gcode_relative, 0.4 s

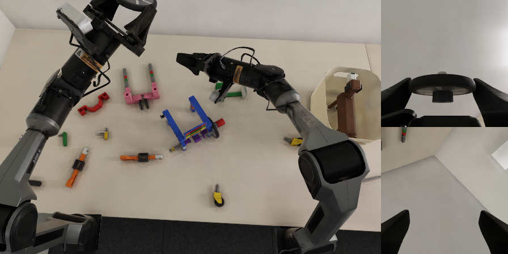R 436 26 268, 38 91 -17, -57 38 73, 88. L 414 130 473, 75 -59 30, -64 -76 10, 79. Camera -3 0 878, 37 2 -93, 6 -100 0

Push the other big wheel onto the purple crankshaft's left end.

T1 G91 G1 X0.0 Y0.0 Z0.0 A0.0 B0.0 C0.0 S87.6
T2 G91 G1 X-5.1 Y-30.3 Z-77.8 A1.0 B10.1 C-6.6 S39.1
